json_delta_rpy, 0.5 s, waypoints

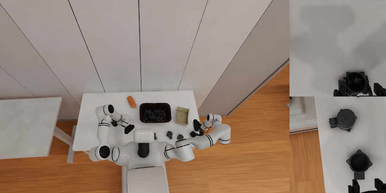R 226 -508 87, 1 1 -100, 100 -9 1, 41. L 358 217 75, 34 31 -89, -65 76 2, 62. Camera -190 -2 1444, 51 -3 -86, -5 -100 0

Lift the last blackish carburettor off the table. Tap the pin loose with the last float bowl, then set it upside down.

{"right": {"position": {"x": -2.0, "y": -3.2, "z": -21.3}, "rotation": {"roll": -0.2, "pitch": 0.1, "yaw": -0.2}, "grip": 0.64}, "left": {"position": {"x": -0.5, "y": 0.1, "z": -3.7}, "rotation": {"roll": 0.0, "pitch": -0.9, "yaw": 2.0}, "grip": 1.00}}
